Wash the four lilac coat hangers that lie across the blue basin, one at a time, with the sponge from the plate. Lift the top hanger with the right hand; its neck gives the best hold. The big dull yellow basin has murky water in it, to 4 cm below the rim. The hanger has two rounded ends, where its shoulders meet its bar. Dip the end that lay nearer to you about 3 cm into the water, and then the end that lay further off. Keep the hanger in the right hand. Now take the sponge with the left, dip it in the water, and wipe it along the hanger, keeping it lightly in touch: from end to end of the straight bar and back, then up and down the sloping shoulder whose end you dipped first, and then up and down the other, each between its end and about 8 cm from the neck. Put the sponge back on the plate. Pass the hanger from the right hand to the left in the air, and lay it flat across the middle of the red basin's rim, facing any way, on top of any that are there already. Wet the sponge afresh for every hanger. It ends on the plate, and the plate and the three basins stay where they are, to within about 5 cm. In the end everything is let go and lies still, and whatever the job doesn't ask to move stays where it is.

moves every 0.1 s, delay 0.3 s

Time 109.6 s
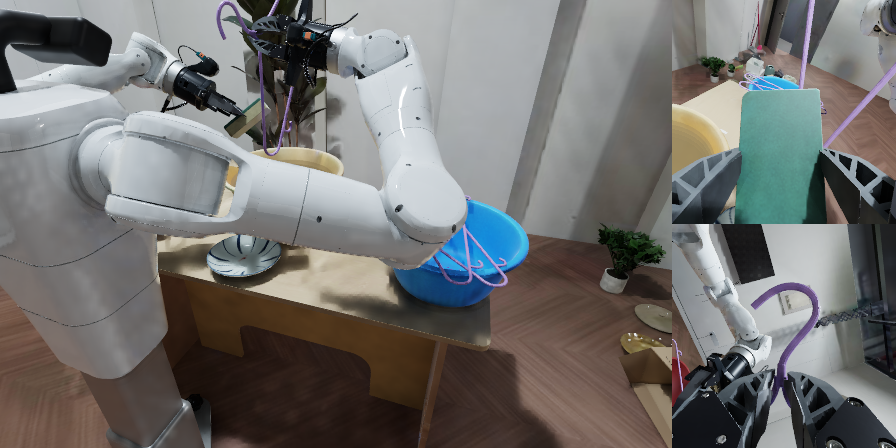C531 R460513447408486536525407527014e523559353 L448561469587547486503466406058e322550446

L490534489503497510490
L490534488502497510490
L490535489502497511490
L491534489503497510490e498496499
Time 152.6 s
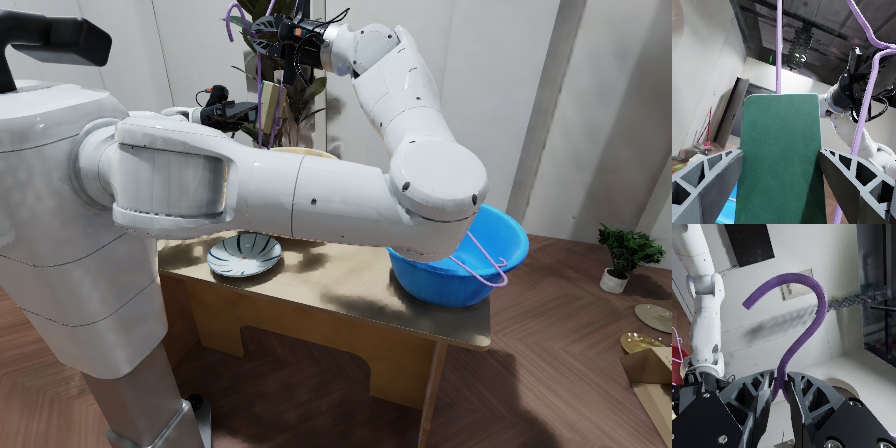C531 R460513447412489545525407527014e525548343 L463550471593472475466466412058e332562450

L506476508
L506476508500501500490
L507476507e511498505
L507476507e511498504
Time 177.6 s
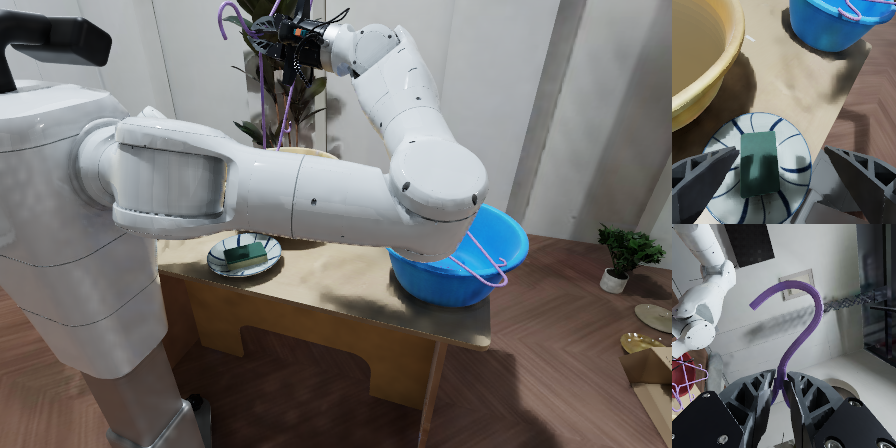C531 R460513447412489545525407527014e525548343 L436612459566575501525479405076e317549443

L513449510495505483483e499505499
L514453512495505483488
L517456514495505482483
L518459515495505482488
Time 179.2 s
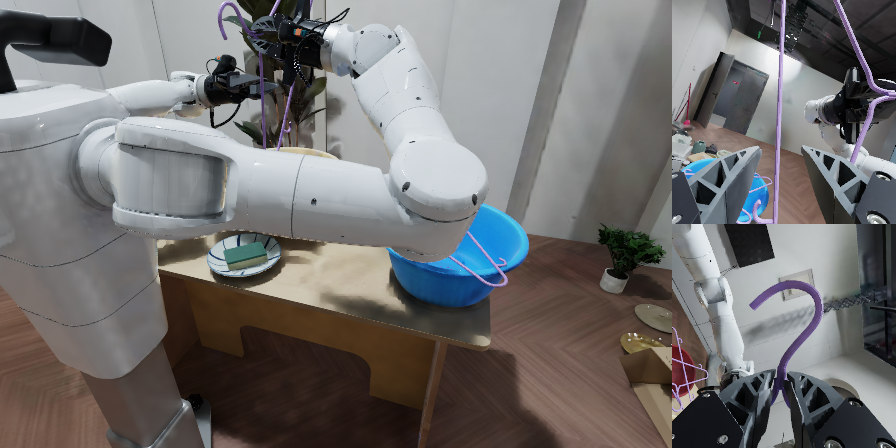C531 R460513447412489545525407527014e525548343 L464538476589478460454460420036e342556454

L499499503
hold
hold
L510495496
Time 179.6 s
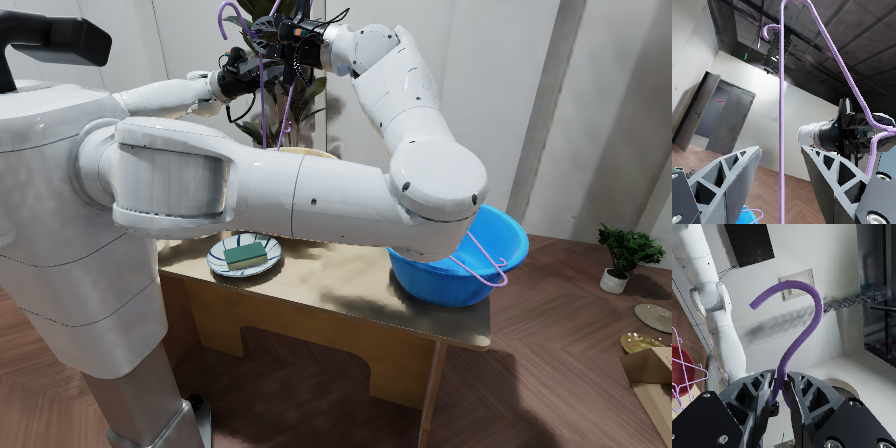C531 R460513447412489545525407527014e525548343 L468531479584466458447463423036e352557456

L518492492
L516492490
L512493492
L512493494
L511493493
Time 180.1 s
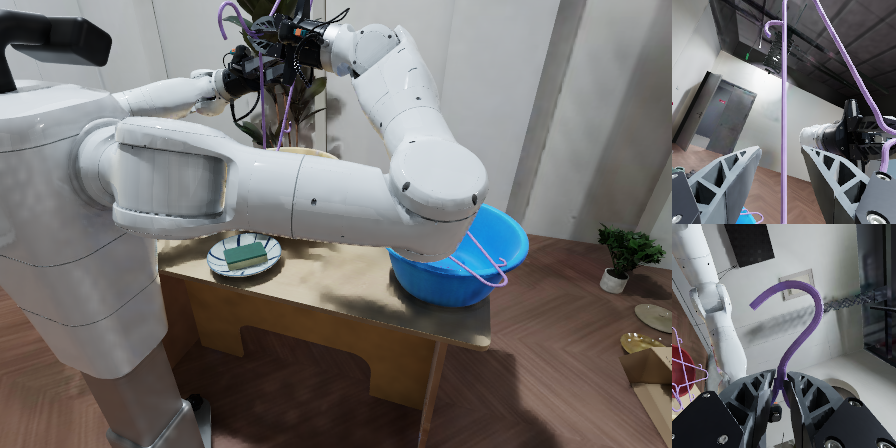C531 R460513447412489545525407527014e525548343 L473529477585466459448462424036e354557457

L509495495
L507496496
L504497497
L504497497
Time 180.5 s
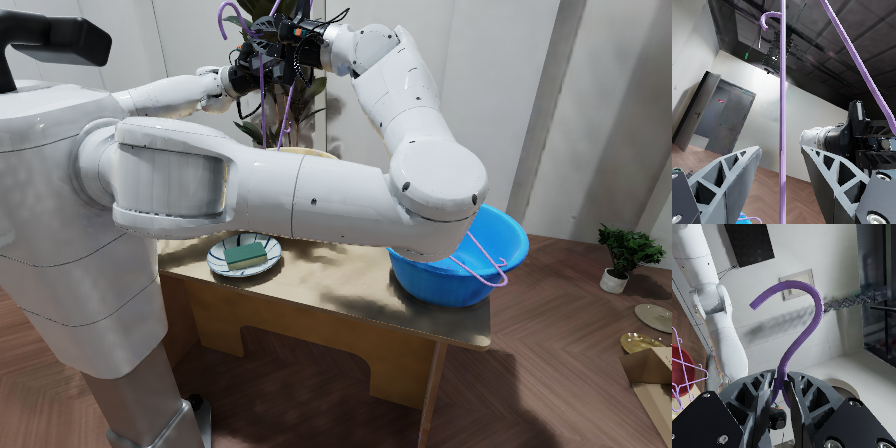C531 R460513447412489545525407527014e525548343 L477527475585466459448462424036e357556457

L506496497
L507495496
L505496497
L502498499500499500464
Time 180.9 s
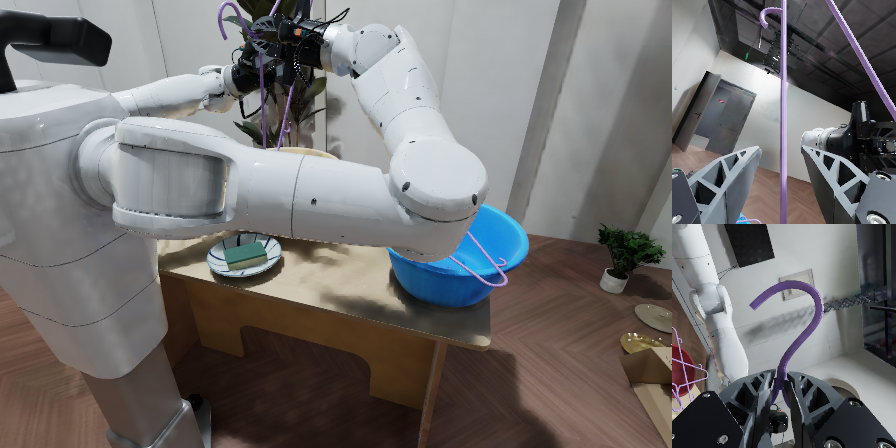C531 R460513447412489545525407527014e525548343 L479527474585466459448462424036e358556457

L501498499500499500464
L500499499500500499478
L500500500500500499495
L500500500500500500495
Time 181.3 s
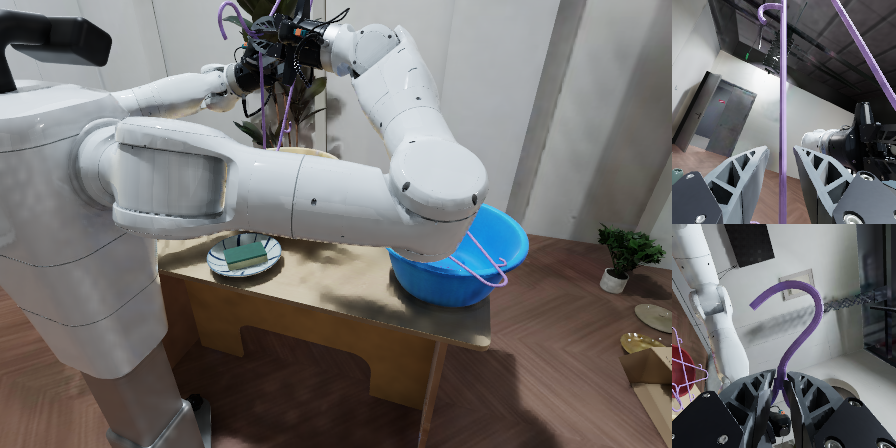C531 R460513447412489545525407527014e525548343 L481526473585466459448462423014e359556457

L500500500500500500495
hold
hold
hold
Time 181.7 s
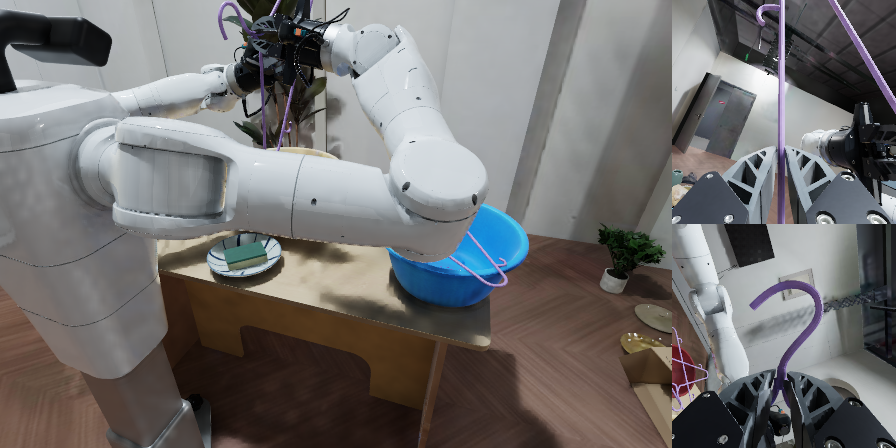C531 R460513447412489545525407527014e525548343 L481526473585466459448463423006e359556457

hold
R500500500500500500532
R500500500500500500532
R500500500500500500525
R500500500500500500506
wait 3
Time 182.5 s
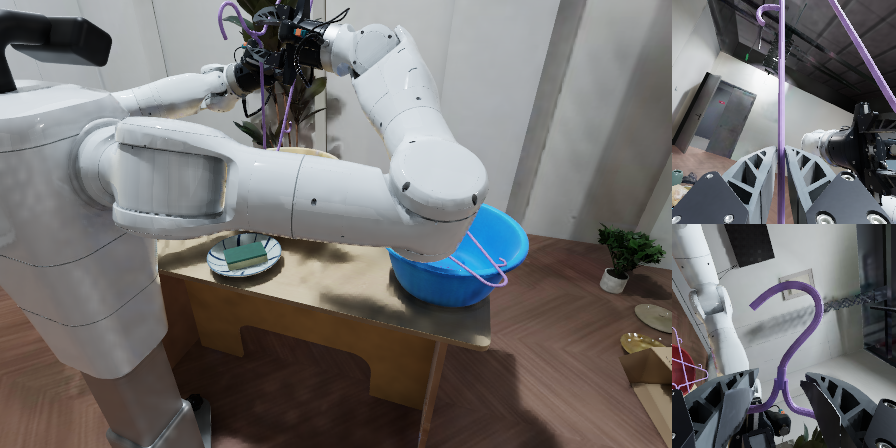C531 R460513447412489545525407526044e525548342 L481526473585466459448463423006e358556457

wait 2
R514504495499501498500 L488500507
R527507489498501497500 L476501515500500501495
R530507491497502498500 L476501519
R525512496495503496500 L477506517500498504495
R523518499493504493500 L474511515501497506495
R522517500492504492500 L472513515501497506495
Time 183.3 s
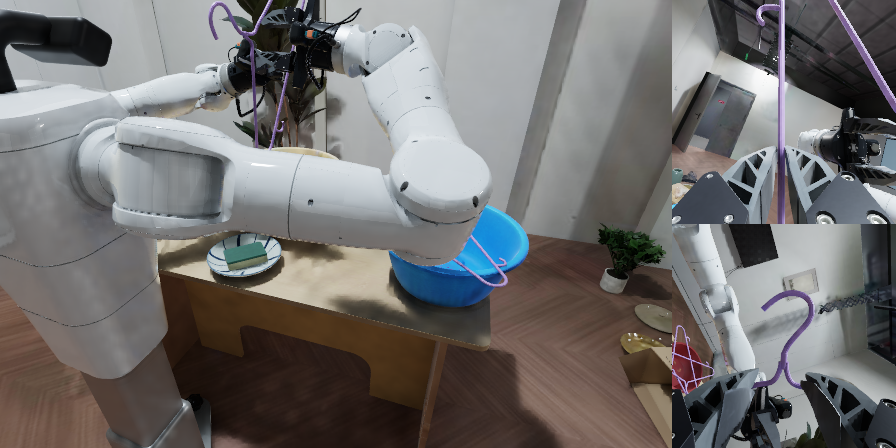C531 R466515444411492545523407528044e525547340 L475526477585466459448462423006e355556457

R520517501492504492500 L474517512502497508495
R519517502492504491500 L474521511502496510495
R518518502492504491500 L474521510502495510495e474502493
R517517502492504491500 L475521509502495510495e475503492
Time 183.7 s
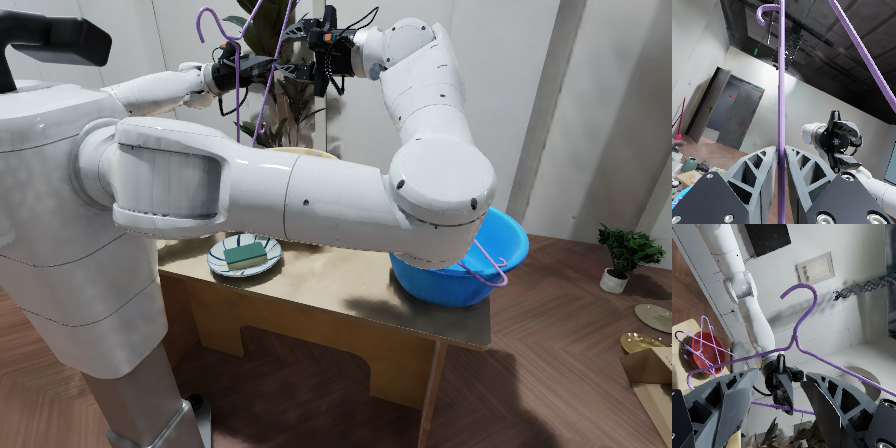C531 R474522443413505549515408537044e524546337 L465530483589473462454459421006e347555456

R517519502491504491500 L473520510501495509495
R516518502492504492500 L473520510501496509495
R517518502492504492500 L473521510501496510495
R517519502491503491500 L473521510501495511495
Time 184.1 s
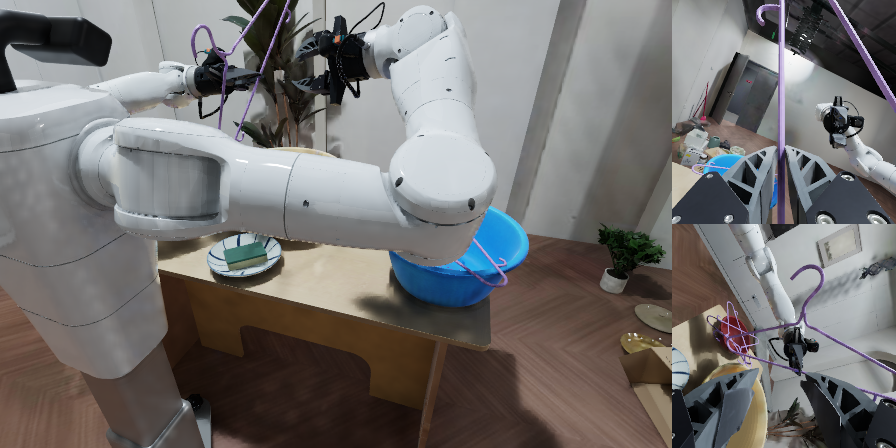C531 R481530443418523552506412548044e524545337 L454539488594487468466456417006e337554453

R516517502491503491500 L473519510502495510495
R516517502492504491500 L473519509502496510495
R517518502492504491500 L472520509501496511495
R516518502492503492500 L472519509501495510495
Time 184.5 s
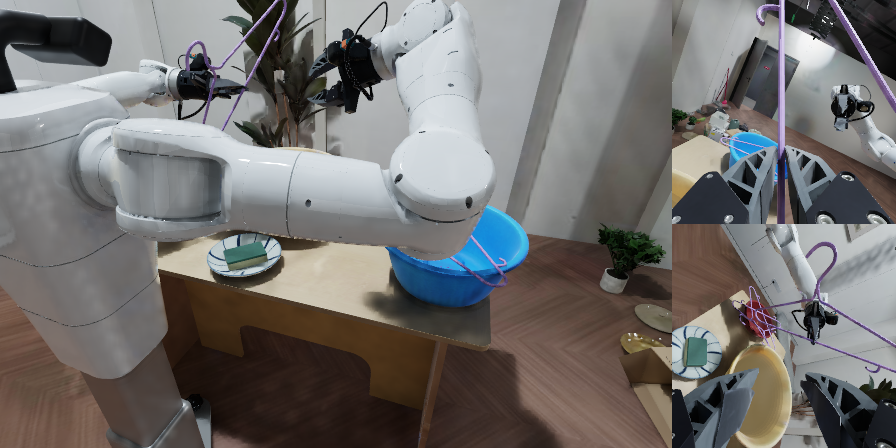C531 R488539444425542551496420560044e525545339 L442548493597503475479454414006e327552449

R516517502492503492500 L472518508502495510495
R516518502491504491500 L472518509502495511495
R517518502491504491500 L472517509502495511495
R516518502492503492500 L471517509502495510495e488500491
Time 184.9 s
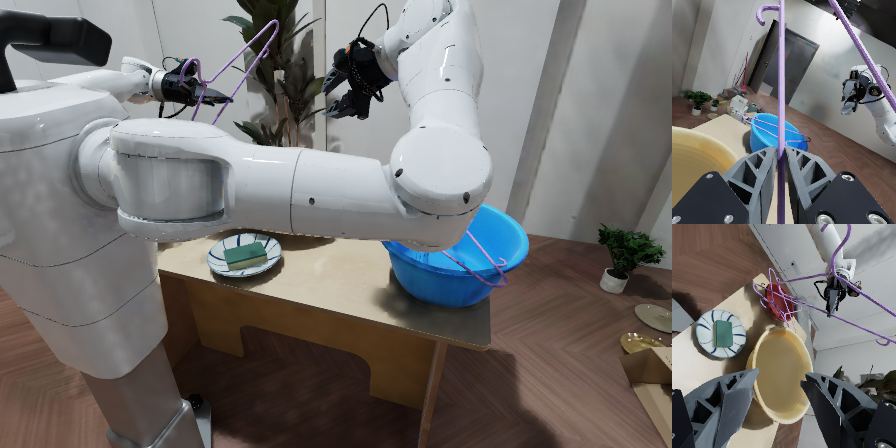C531 R495547444434557549490429569044e525544343 L430557497597518482492453412006e320550445

R517518502492503492500 L470517509501495510495e488500491
R518519501491503491500 L471516508501495510495
R519519501491504491500 L471516508502495511495
R521519500492504491500 L470516508502495511495
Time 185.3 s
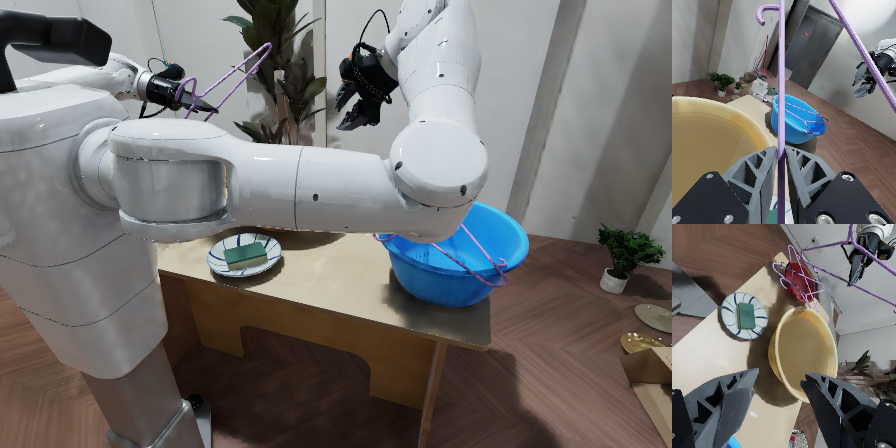C531 R502555445444571544485440578044e525543346 L418564501594533489505455411006e315548441

R521519500492504491500 L470516509501495510495
R522520500491504490500 L470516508501495510495
R522520500491503490500 L470517509502495511495
R522520500491503491500 L470517509502496510495
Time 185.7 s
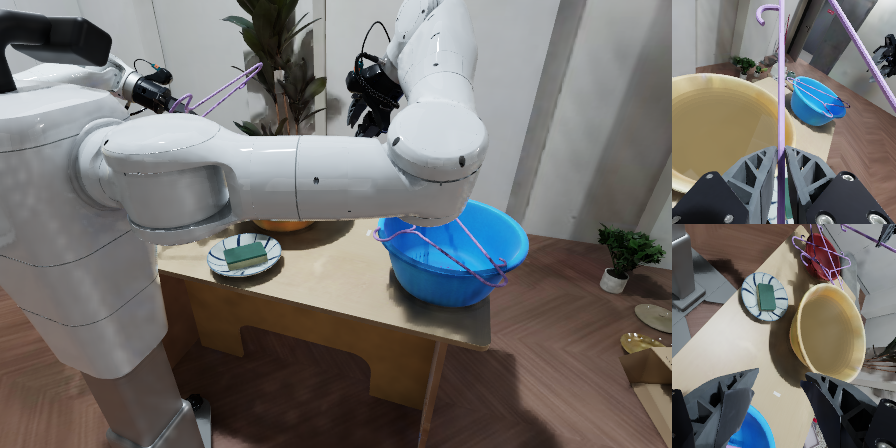C531 R510564445456582537483452586044e525538349 L406571505588547497518460410006e311547438

R523521500491504491500 L471517508501496510495
R524522499491504491500 L470518510501495510495
R524522499491504491500 L471517510501495509495
R524522499491504491500 L471518509501495509495
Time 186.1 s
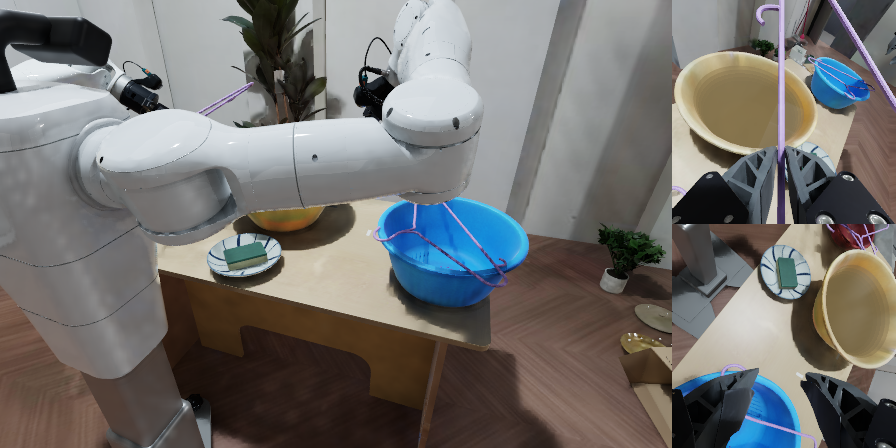C531 R517571445467590529482464591044e524533351 L396577508581558503528465411006e308546435

R524523499491503491500 L471519509501495509495
R525524499491503491500 L471519510501495509495
R525524498491504491500 L471520510501495509495
R525525498490504491500e494490518 L472520510501496509495
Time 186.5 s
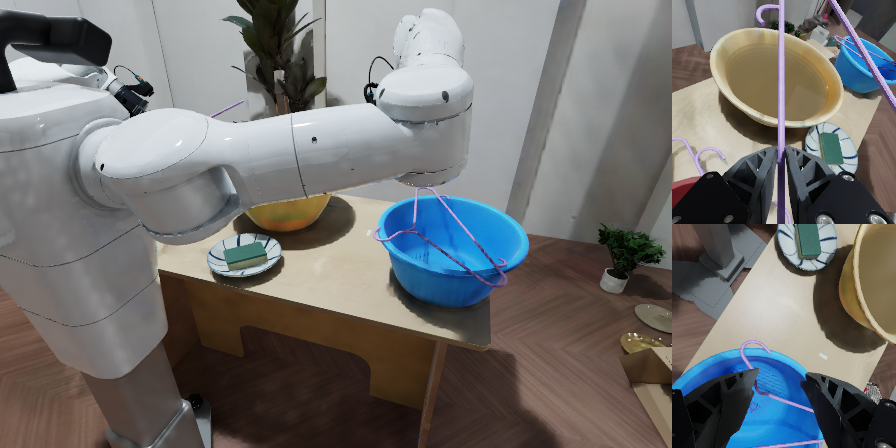C531 R528582444482597517483480596044e523530357 L383586513571570510540473412006e306545433

R525525498490504491500e493488520 L472521511501496509495
R527522498491504490500 L473521511501496508495
R516513499495502494500 L474522511501496507495
R505506499 L473523510501496507495
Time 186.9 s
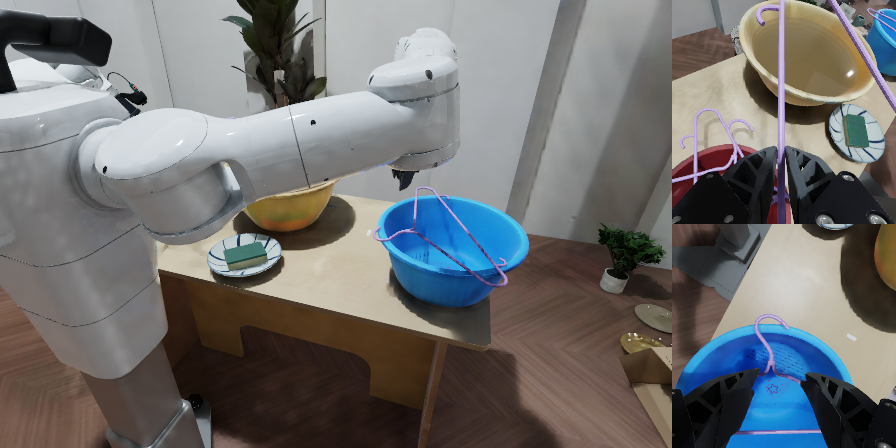C531 R537590444493600506486493599044e522528363 L372593516562577515547479414006e306545432

Re497490502 L473524511501496508495
Re496487502 L474524511501496508495
R503498499 L475525511500497507495
R502498500 L475525510500497507495
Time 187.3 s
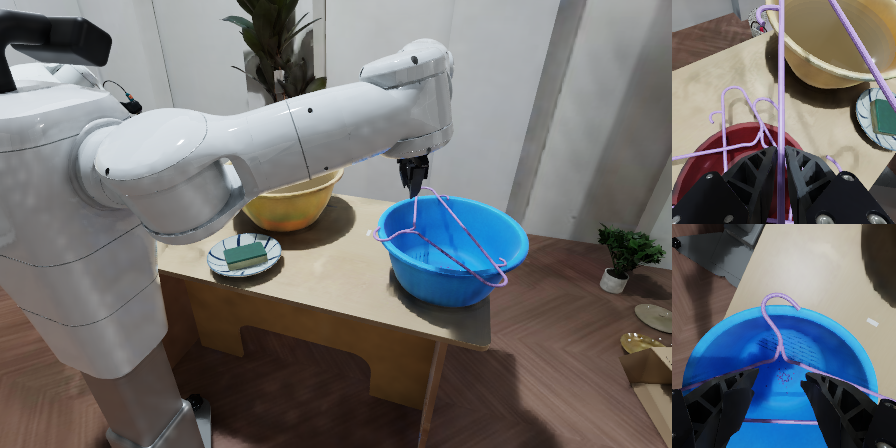C531 R542595444499600501488499599044e520527368 L362601521552583520553486416006e306546433

L477523509500496506495
Re496488502 L480520508501497505495
Re495485503 L483516507500498505495
R502498499 L490510503500499503495
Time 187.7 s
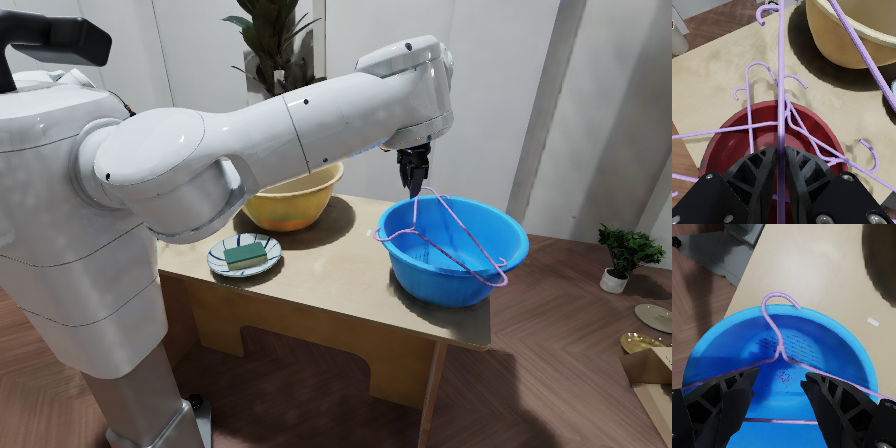C531 R542595444500600500487500599044e520524368 L352611526543587523558493419006e307547434

L494508502500499502495
L492508503
L491509503500499502495
Re494487504 L492508502500499502495
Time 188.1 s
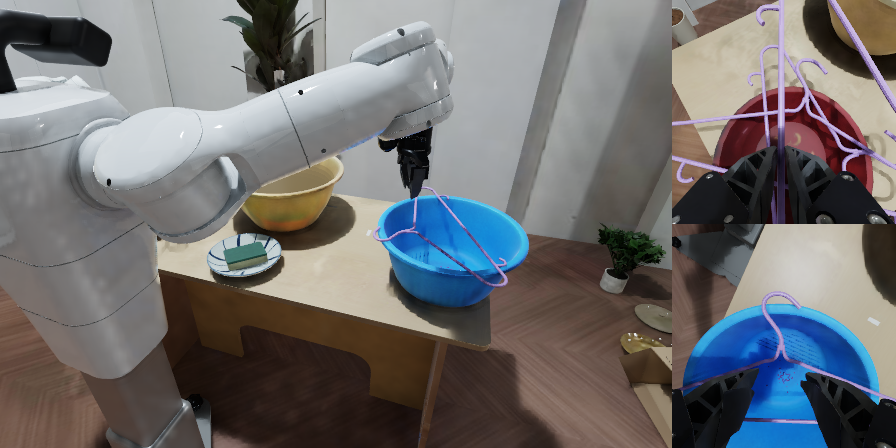C531 R542595443500600500488500599044e519521369 L347616528538589525560497420006e308548435

Re493486504 L494507502500499502495
R503498498 L494506502500499502495
L494506502500499502495
L494506502
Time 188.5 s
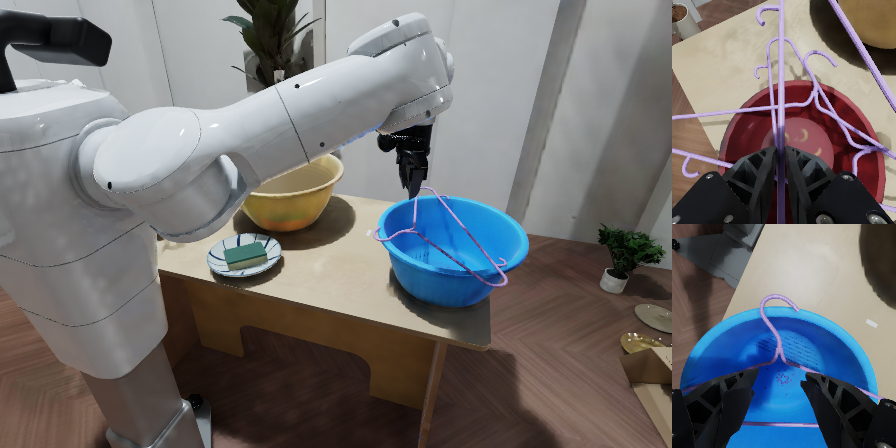C531 R542595443500600500488500599044e518519369 L344618530536590526561498421006e309548436

L496504501
Re496492503 L497503500
Re496493503 L499502499
hold
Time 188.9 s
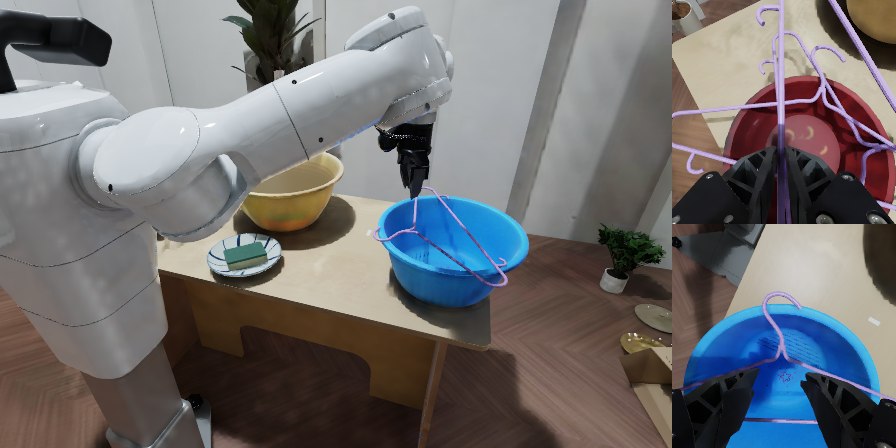C531 R542595443500600500488500599044e517518369 L342620531534590526562499422006e309548436

hold
hold
hold
hold
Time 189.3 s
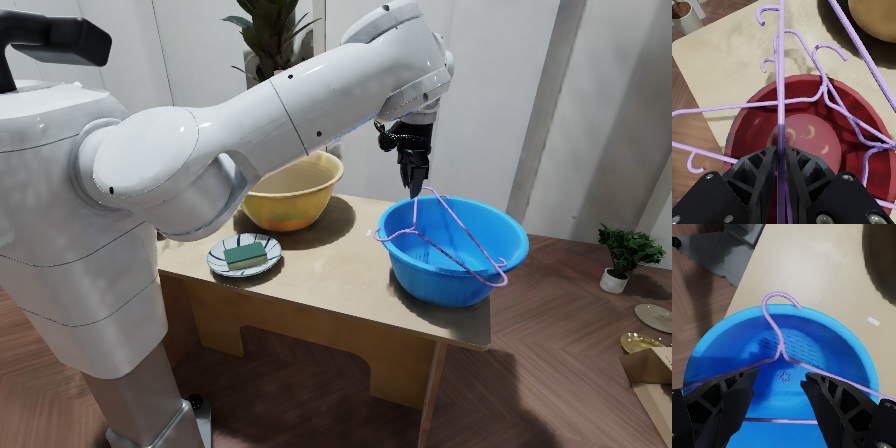C531 R542595443500600500488500599044e516516370 L342620531534590526562499422006e309549436

hold
hold
hold
R500515500500500500484 L501513500
R500529500501500500484 L501527499
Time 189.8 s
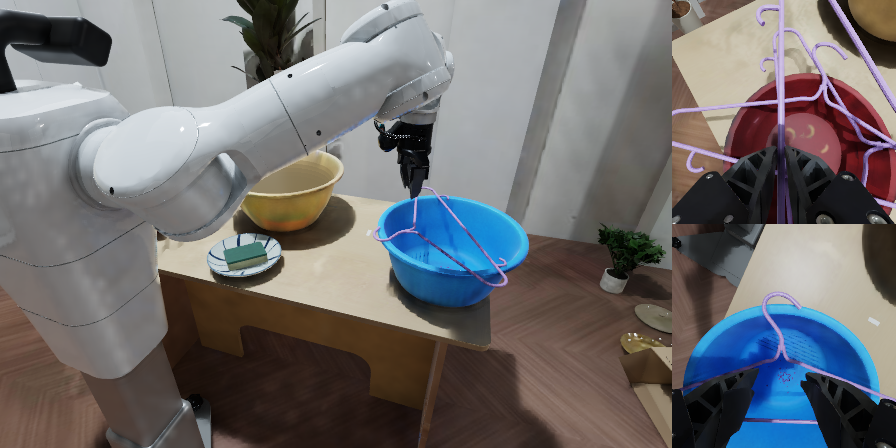C531 R542595443500600500488500599044e516516370 L342621531534590526562499422006e309549436

R500539496500500500491 L501534498
R501539495 L499533498
R501538495 L500526499
R501538495 L499521499
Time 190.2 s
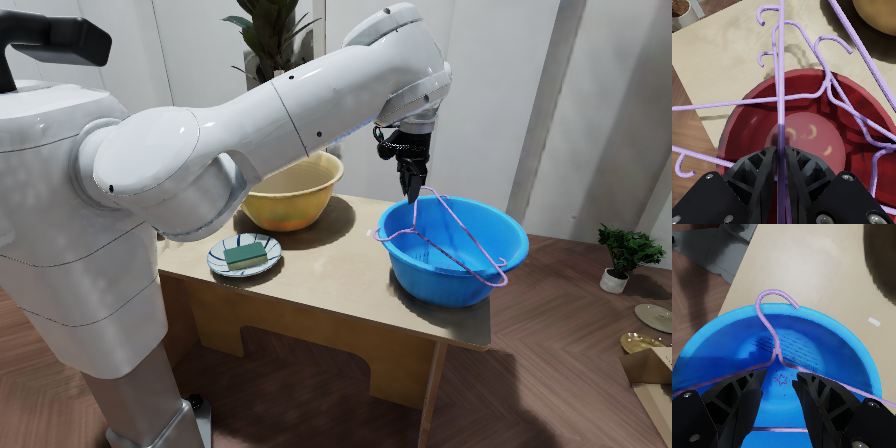C531 R542603444500600503487498599029e517519371 L342629530534590526562500422006e310551437

R501532496 L500513500
R501526497 L499508500
R501516499 L500503501
R501511498
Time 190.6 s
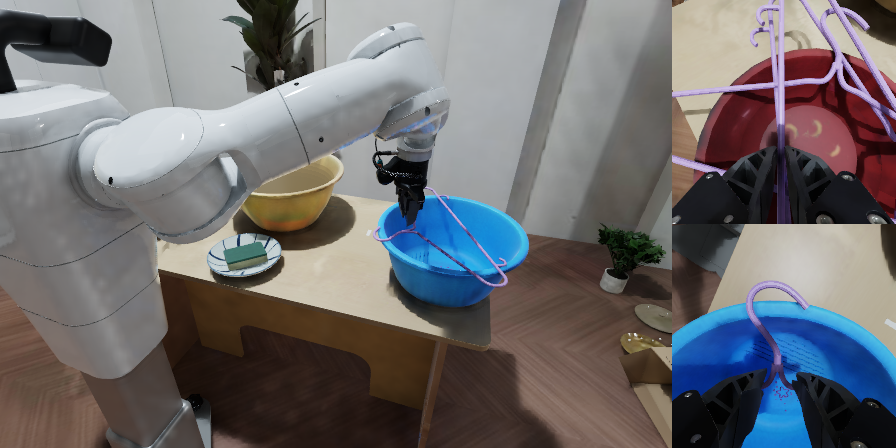C531 R542617443500600502487498599029e518523372 L342637530534591526562499422006e312553438

R501505499500500499472 L501500501500500501519
R501503498500500499472 L500500500500500501519
R500501499500500500485 L501500500500500500514
R501501499500500500487
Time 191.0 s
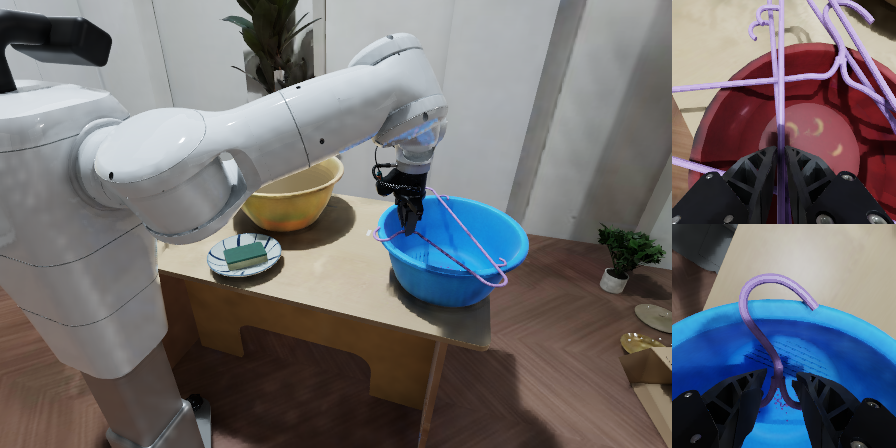C531 R543621443500600502487498599016e518525373 L342638530533591526562500422009e312554438

R501501499500500500487
R501501499500501500487
hold
hold
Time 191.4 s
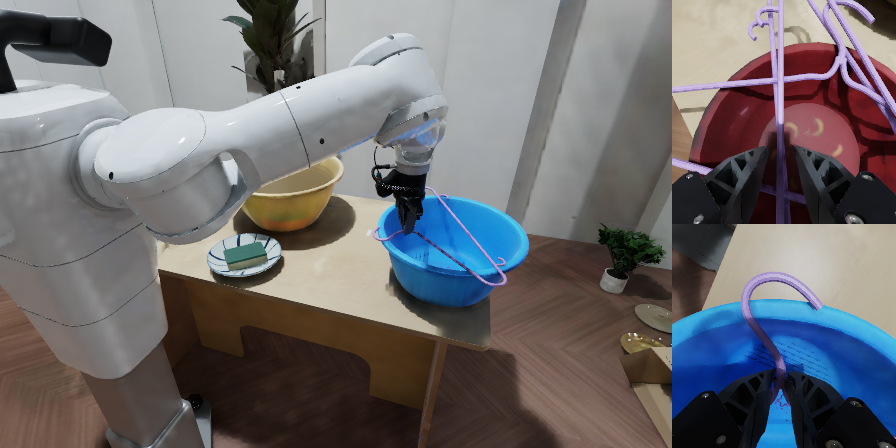C531 R542621443500600502487498599014e518525373 L342638530533591526562500422023e312554438

hold
L500493500
L500486500
R500492499 L499476500
R500483499 L499470499
R498470504 L498467499
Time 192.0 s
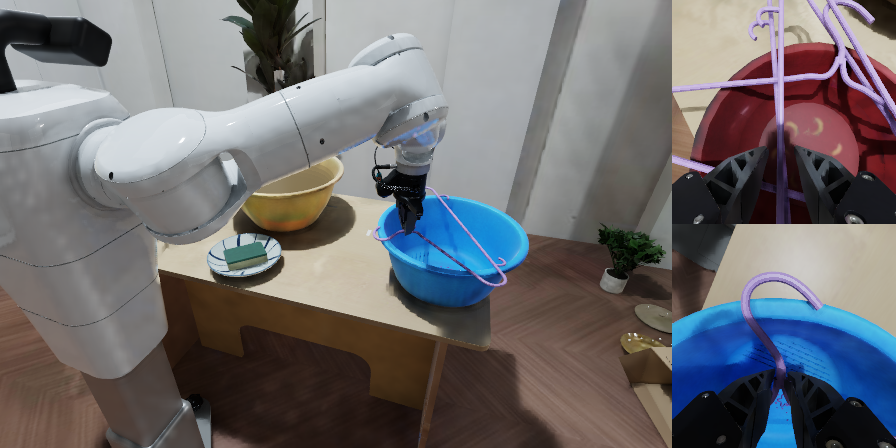C531 R543621443500600502488498599014e518525373 L342637530533591526562500422023e312553438

R496463508502500501490 L498468498
R492461513504501502490 L497468498
R490463515505502502490 L496468497
R486466518506503503490 L496467497
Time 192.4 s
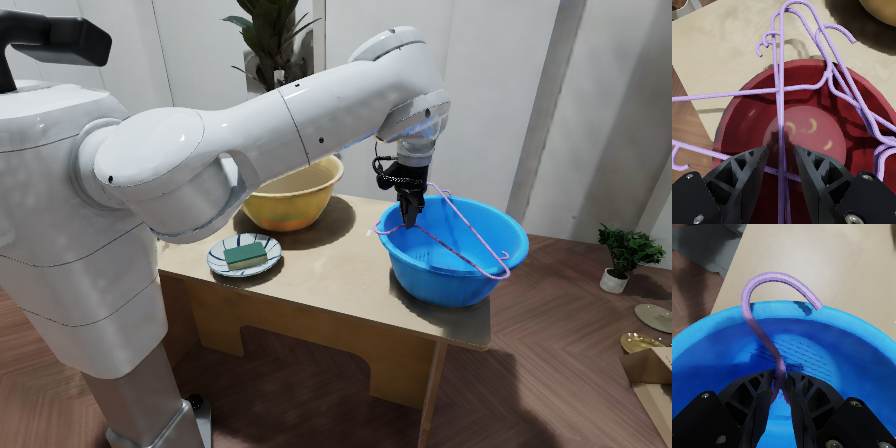C531 R542613443499600501489499599014e518522371 L340625529533591525562499422023e309549435

R483468521507503503490 L496467497
R482470523507503503490 L496467497
R480471523507503504490 L496468497
R480472524507503504490 L498480499
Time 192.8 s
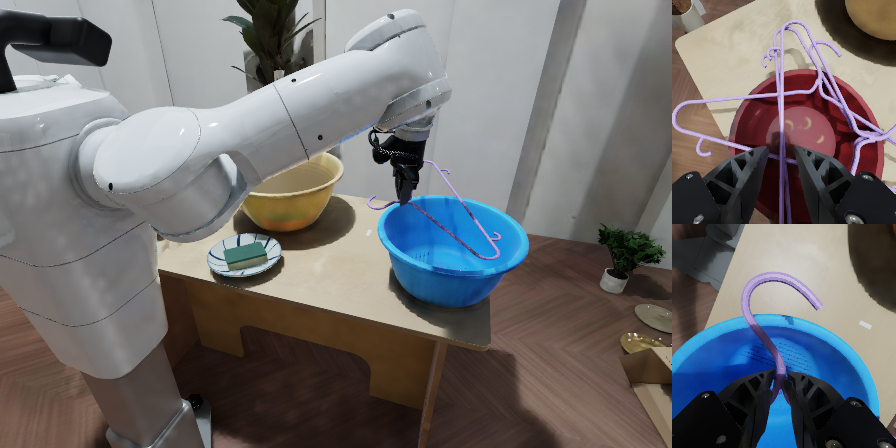C531 R538602448496600508493492599014e517519370 L338614527533591525562499422023e306547433

R481472523507504503490 L501492500
R481472524507504503490 L501499499
R480472524507503504490 L500499500
R480472524508503504490
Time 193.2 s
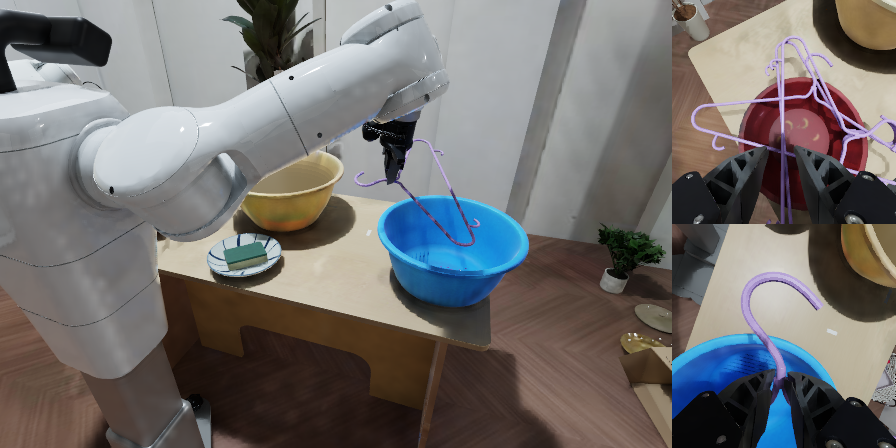C531 R531592456491598517500483599014e516516370 L337605526533591526562500422023e305544431

R480471524508504504490
R479471523507504504490
R480471523507503503490
R480472523507503503490
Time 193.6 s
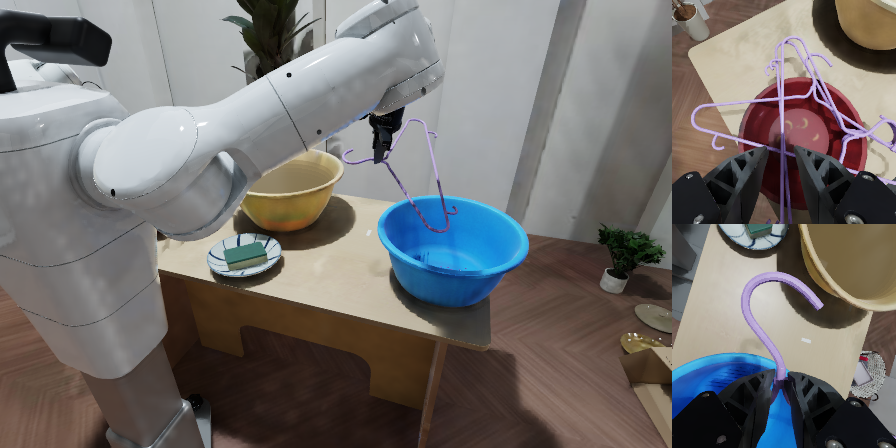C531 R522581466486595528509473596014e514513371 L337605526533591526562500422023e305544431

R480472523507504504490
R480472524508504504490
R480471523508504503490
R480473521507503503490
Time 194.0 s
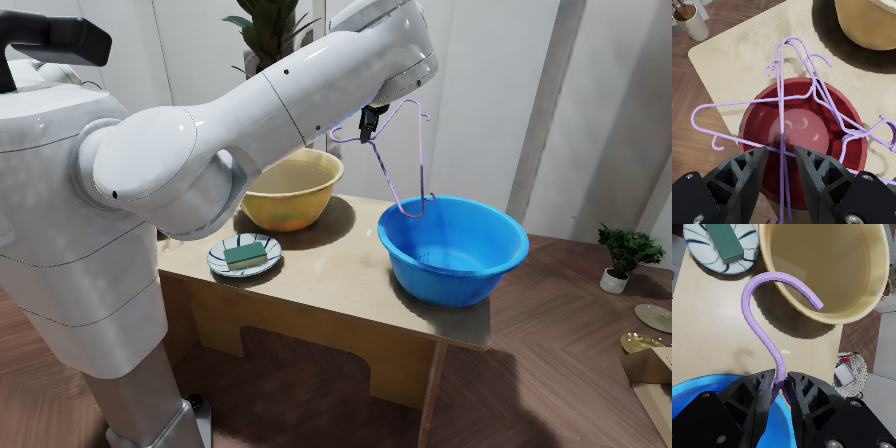C531 R515571475482591537517466592014e513511373 L337605526533591526562500422023e305544431

R482477518506502503490
R487481515504502502490
R492488509
R492489507503500501490e500502502
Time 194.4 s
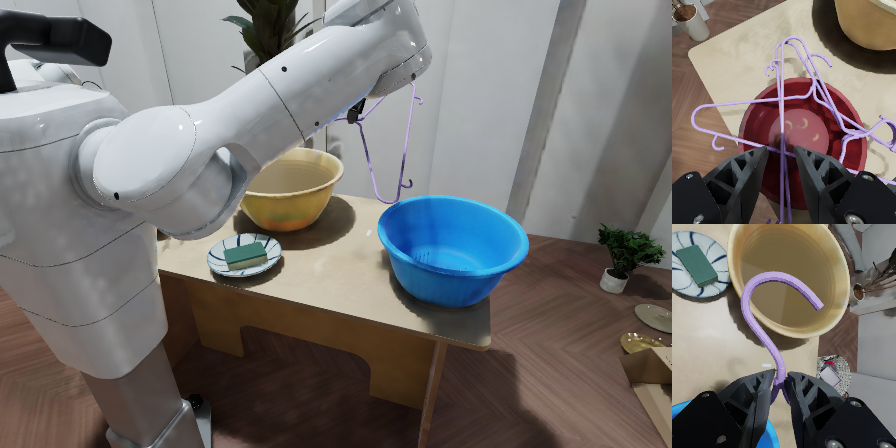C531 R508562482480586546524459588014e511510375 L337605526533591526562500422023e305544431

R492489507503501501490e501502501
R492490508503501501490
R493492507
R493493506502500501490
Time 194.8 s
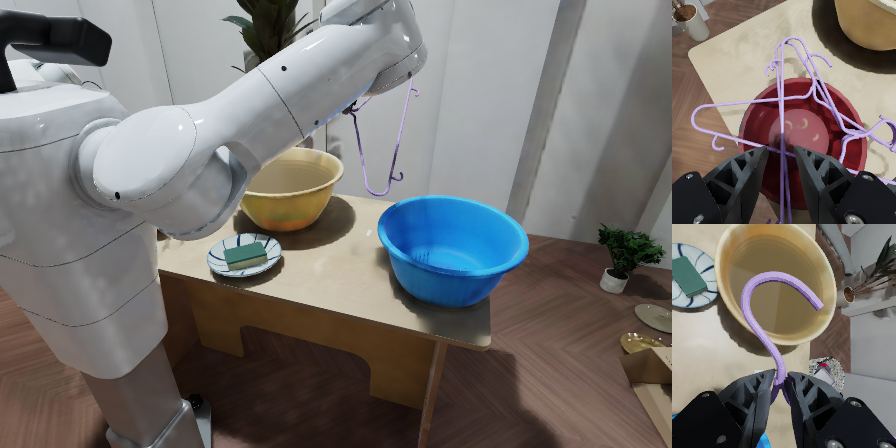C531 R506559485480585549527457586014e510509376 L337605526533591526562500422023e305544431

R493493505
R494493505502500501490
R494493506
R495494504
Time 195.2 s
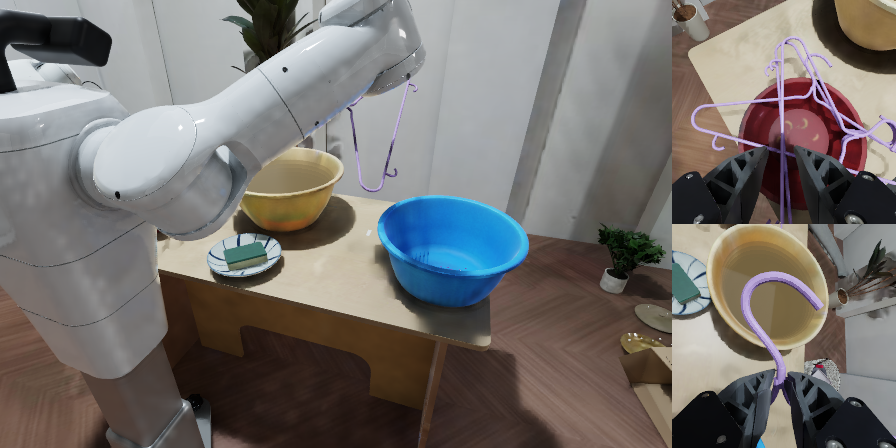C531 R504556487479583551528455585014e510509376 L337605526533591526562500422023e305544431

R496497502
R497497501
R497497501
R497497501
